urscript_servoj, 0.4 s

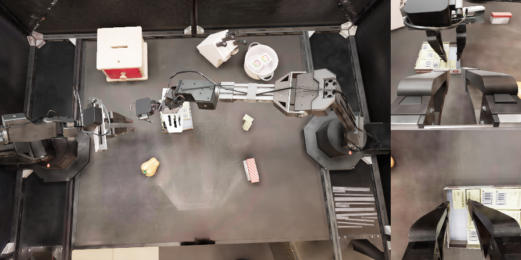R joints -12 39 -20 14 56 -24, 76 100 41, -16 29 -94, 98 12 -13, 23. L joints 22 -43 81 53 -16 -42, 55 206 123, 10 -90 -43, -99 -11 1, 13. Camera -146 15 917, 22 -1 -98, -4 -100 0
servoj([-0.2034, 0.6833, -0.3510, 0.2361, 0.9833, -0.4184]) # right
rq_move(153) # right
servoj([0.3926, -0.7572, 1.4087, 0.9181, -0.2858, -0.7330]) # left
rq_move(198) # left

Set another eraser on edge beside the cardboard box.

servoj([-0.1850, 0.5168, -0.1604, 0.1368, 1.0074, -0.5316]) # right
rq_move(158) # right
rq_move(194) # left
